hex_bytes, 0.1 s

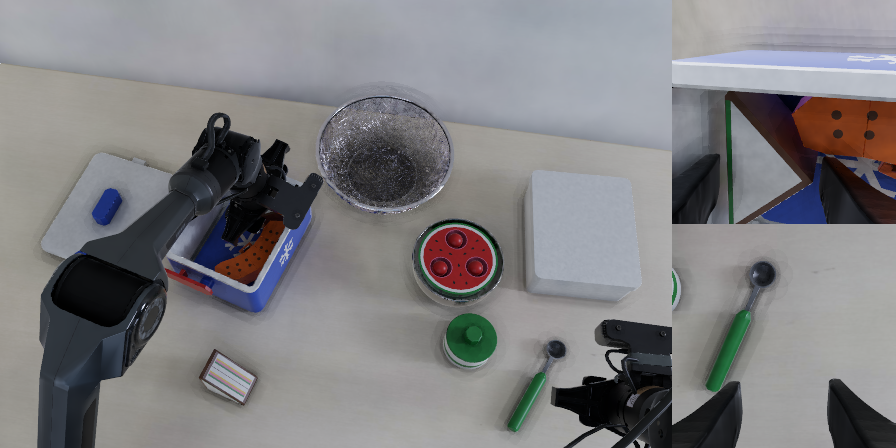R 326 816 186, 5 94 33, 99 1 -16, 46. L -107 897 497, 11 97 21, -44 24 -86, 54. Camera 963, 0 89 46, 100 0 0

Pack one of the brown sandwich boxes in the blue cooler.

8008008008008008008B57FC808731800800800752
